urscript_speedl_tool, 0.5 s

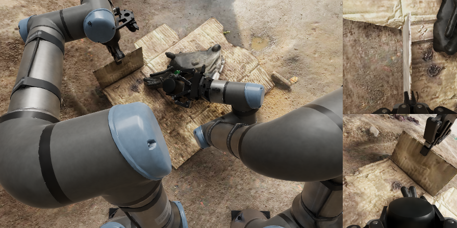R -9 758 325, -85 43 29, 18 -28 94, 59. L -207 751 426, 3 98 -21, 57 -19 -80, 3. Camera 924, -1 96 28, 100 1 0

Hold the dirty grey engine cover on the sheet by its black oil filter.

speedl(in_tool([-0.006, 0.002, -0.010, 0.00, 0.00, 0.00]), a=5) # right
rq_move(200) # right
speedl(in_tool([0.009, 0.005, 0.001, 0.00, 0.00, 0.00]), a=5) # left
rq_move(255) # left
